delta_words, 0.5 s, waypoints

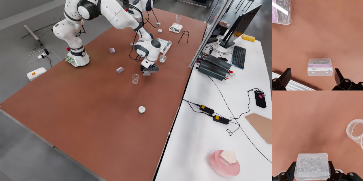R 154 800 795, -2 98 21, -100 0 -9, 66. L 137 781 1380, 30 95 2, -11 1 99, 90. Camera 860, 6 81 59, 100 -7 0

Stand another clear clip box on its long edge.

R right 8 down 12 away 15 tipaway 26 cw 6 tipleft 1 close 39 L right 11 up 6 away 12 tipaway 1 ccw 2 tipright 2
